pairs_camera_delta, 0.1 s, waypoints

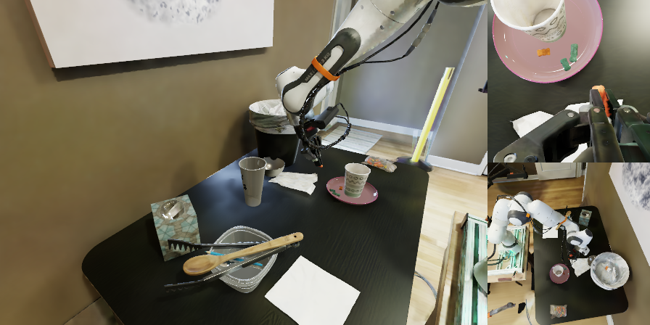R 277 -1 875, 41 85 32, -58 51 -63, 8. Camera 566, -3 -88 -47

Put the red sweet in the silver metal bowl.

position x=-52 y=-31 z=+28 rotation rx=+14.4 ry=+19.6 rz=+20.1 grip=-7
